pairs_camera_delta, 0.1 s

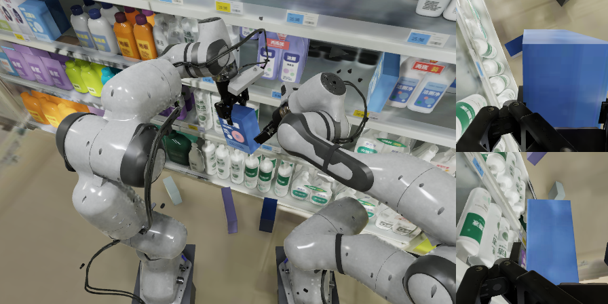R 122 -65 1005, -37 28 89, -63 62 -46, 89. L 33 -122 1064, 25 73 63, -67 60 -44, 68. Camera 1559, -3 -60 -80

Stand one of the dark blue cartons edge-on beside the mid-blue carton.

R: position x=+0 y=-4 z=+8 rotation rx=+0.5 ry=+1.4 rz=+0.8 | L: position x=+12 y=-10 z=-22 rotation rx=-1.0 ry=+0.8 rz=-2.2 grip=-40
